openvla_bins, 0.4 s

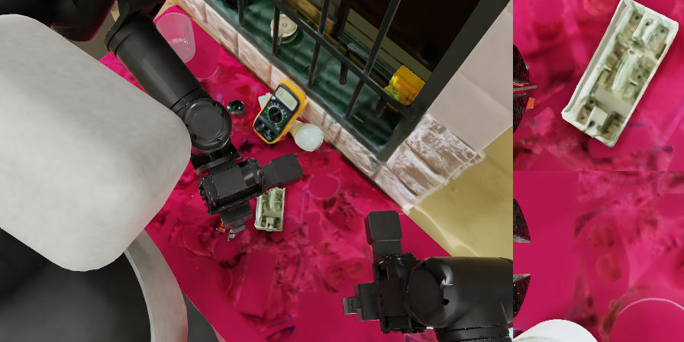R 197 250 825, 0 34 94, 100 -5 2, 29. L -47 105 931, 0 36 93, 39 86 -33, 8. Camera 939, 0 -35 -94

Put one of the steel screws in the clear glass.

128 128 128 128 128 128 76 129 129 133 128 128 128 22
